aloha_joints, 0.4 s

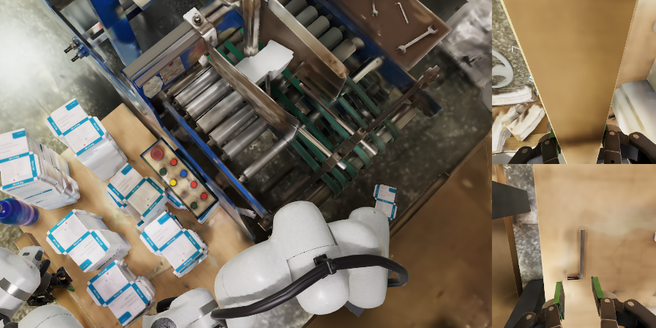R joints 34 22 26 -129 -17 147 -18, 263 168 72, 0 0 -100, 100 3 0, 38. L joints -6 44 13 -84 -5 103 13, 600 362 84, -41 3 -91, -8 -100 0, 47. Camera 202 -57 1468, 17 -20 -97, -75 -66 0
[-0.105, 0.760, 0.219, -1.468, -0.079, 1.792, 0.231, 0.54, 0.590, 0.378, 0.453, -2.247, -0.290, 2.570, -0.318, 0.44]

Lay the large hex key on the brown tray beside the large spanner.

[-0.116, 0.840, 0.212, -1.472, -0.110, 1.868, 0.200, 0.08, 0.614, 0.494, 0.406, -2.194, -0.370, 2.621, -0.344, 0.37]
